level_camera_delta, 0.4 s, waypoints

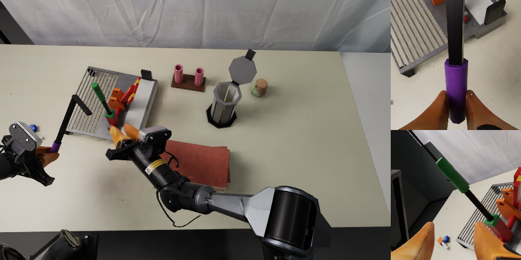R -158 622 277, -66 11 74, 61 66 45, 40. L -348 684 231, 34 80 49, 76 8 -65, 19. Camera 847, 5 91 41, 100 -5 0

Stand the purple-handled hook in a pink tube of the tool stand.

R500500500500500500501 L542511529509504504481
